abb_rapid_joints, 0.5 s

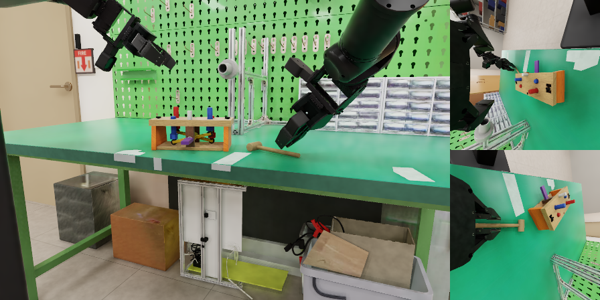R joints -36 -50 58 -72 -27 9 50, 506 -247 39, 22 65 -73, 95 -32 0, 23. L joints -75 60 -88 -115 -112 -32 17, 458 69 235, 25 -72 -64, 95 32 0, 108. Camera -280 -426 172, 90 40 -19, 41 -91 0
T_ROB_R: MoveAbsJ [-36.3,-50.4,58.3,-72.4,-26.9,9.4,49.8], vmax, fine, tool0;
T_ROB_R: g_MoveTo 23.1;
T_ROB_L: MoveAbsJ [-74.8,59.6,-87.6,-114.9,-111.8,-31.9,17.3], vmax, fine, tool0;
T_ROB_L: g_MoveTo 108.1;

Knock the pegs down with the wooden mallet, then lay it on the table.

T_ROB_R: MoveAbsJ [-37.8,-59.2,55.6,-83.3,-30.8,15.1,52.3], vmax, fine, tool0;
T_ROB_R: g_MoveTo 105.2;
